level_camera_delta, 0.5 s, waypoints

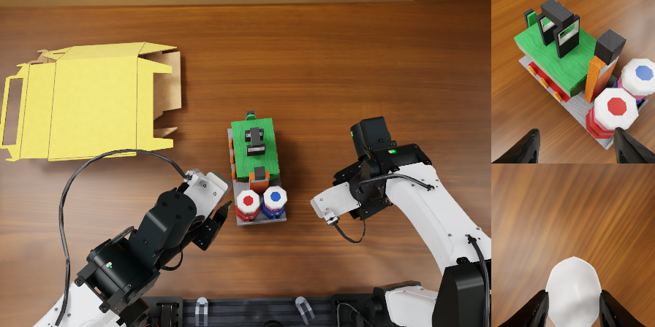R 210 853 197, -11 99 -1, -47 -4 88, 34. L -57 740 176, 47 64 61, 79 2 -62, 51. Camera 917, 0 95 31, 100 0 0

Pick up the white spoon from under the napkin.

R498546486495493501498 L500500500501500499499
